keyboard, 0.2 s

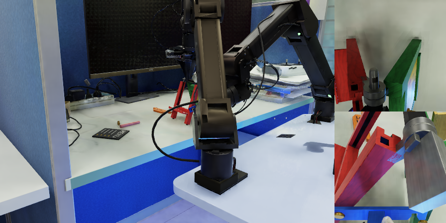R 117 199 822, -39 41 83, 83 -23 51, 11. L 74 122 908, -5 100 6, 85 1 52, 11. Camera 267, 0 26 97, 100 0 0

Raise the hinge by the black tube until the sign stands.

R> f1 w1 i3 q1 j2 x11 L> x11
